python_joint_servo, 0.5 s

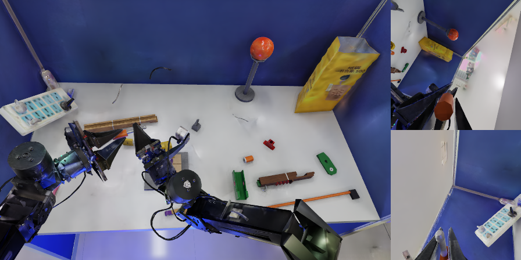R joints 58 101 57 63 24 68, 346 84 322, 82 50 27, 34 -5 -94, 7. L joints -13 59 45 10 37 -112, 327 124 316, 65 -75 -10, 40 23 89, 16. Camera -2 9 853, 54 -10 -84, -6 -99 8
right.servo_j([1.019, 1.756, 0.998, 1.095, 0.418, 1.182])
right.gripper.move(0.007)
left.servo_j([-0.229, 1.034, 0.785, 0.173, 0.637, -1.963])
left.gripper.move(0.016)

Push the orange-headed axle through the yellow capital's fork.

right.servo_j([1.017, 1.753, 0.995, 1.096, 0.415, 1.183])
right.gripper.move(0.018)
left.servo_j([-0.229, 1.035, 0.783, 0.174, 0.638, -1.962])
left.gripper.move(0.006)
